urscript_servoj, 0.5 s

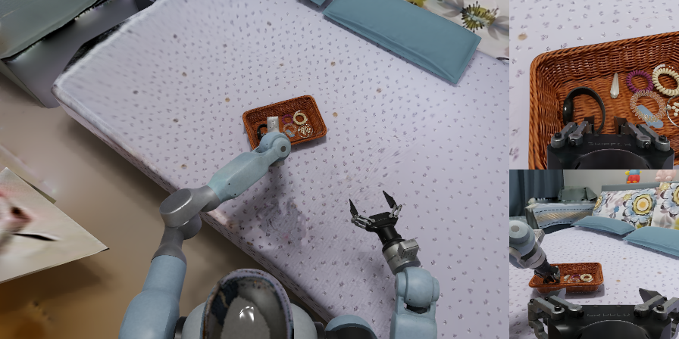R joints -96 61 72 135 40 -34 -24, 415 -326 254, 92 27 -29, 28 -96 2, 104. L joints -6 -91 40 -49 -102 26 -59, 735 -53 29, 60 0 -80, 7 -100 5, 28. Camera 20 -14 1297, 41 2 -91, 4 -100 0
servoj([-1.6837, 1.0720, 1.2629, 2.3597, 0.6929, -0.5963, -0.4105]) # right
rq_move(0) # right
servoj([-0.1060, -1.5836, 0.7042, -0.8495, -1.7866, 0.4555, -1.0262]) # left
rq_move(186) # left

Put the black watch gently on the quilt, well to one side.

servoj([-0.1467, -1.5990, 0.7978, -0.7860, -1.8503, 0.4228, -0.9802]) # left
rq_move(201) # left
